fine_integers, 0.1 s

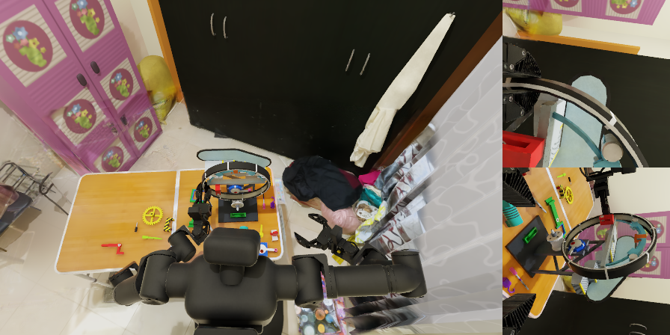R 301 -275 327, 61 75 -27, 78 -63 0, 105. L 481 177 328, 100 3 2, 3 -99 13, 15. Camera -142 -42 1521, 52 -1 -85, 2 -100 2
30098,-27476,32661,-19451,-9264,-14832,10520,48138,17673,32755,21412,1773,21881,1457

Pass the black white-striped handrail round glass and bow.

30072,-27480,32654,-19461,-9272,-14815,10481,48145,17679,32218,21416,1773,21858,0
